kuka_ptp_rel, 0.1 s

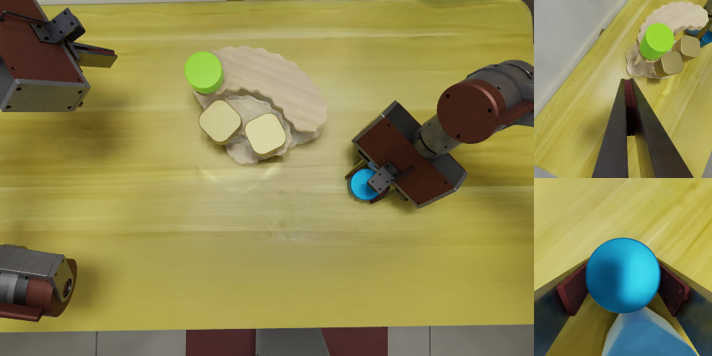R joints -1 97 -51 -68 -21 -42 76, 396 -119 22, -35 35 -87, 71 70 0, 55. L joints -124 -91 100 -105 -34 116 21, 558 276 201, 18 -47 -86, -81 -57 14, 0. Camera 377 50 742, 4 1 -100, 1 -100 -1

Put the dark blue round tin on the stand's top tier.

R: PTP_REL {A1 3.15, A2 -0.43, A3 0.57, A4 -1.98, A5 0.90, A6 -0.71, A7 0.80}
R: GRIP(44.2)
